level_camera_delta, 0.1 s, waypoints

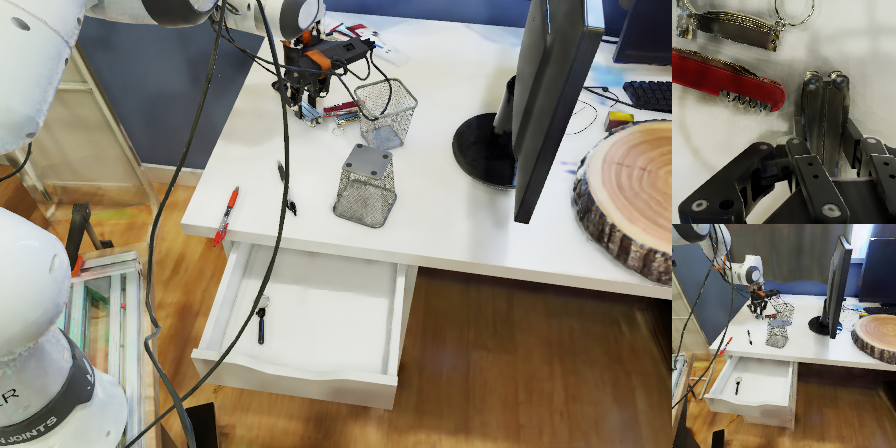R -65 732 922, -1 100 0, -80 -1 -60, 31. Camera 745, 0 77 64, 100 0 0

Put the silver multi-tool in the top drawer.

R500470490500499499469
